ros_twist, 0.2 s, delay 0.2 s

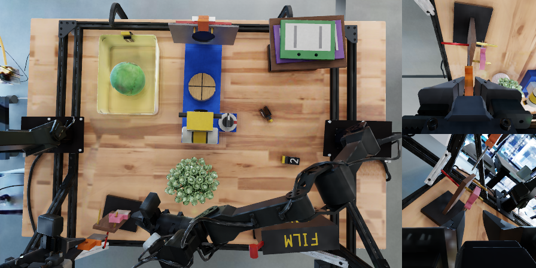R -229 175 138, 0 92 -40, 81 23 53, 24. L -265 286 220, -1 -38 -93, 100 -4 0, 12. Camera -14 -5 737, 3 2 -100, 2 -100 -2

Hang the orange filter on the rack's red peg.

right_twist: {linear: {x: 0.000, y: 0.000, z: 0.000}, angular: {x: 0.00, y: 0.00, z: 0.00}}
right_gripper: {position: 0.024}
left_twist: {linear: {x: -0.059, y: -0.009, z: -0.016}, angular: {x: -0.01, y: 0.05, z: -0.02}}
left_gripper: {position: 0.000}
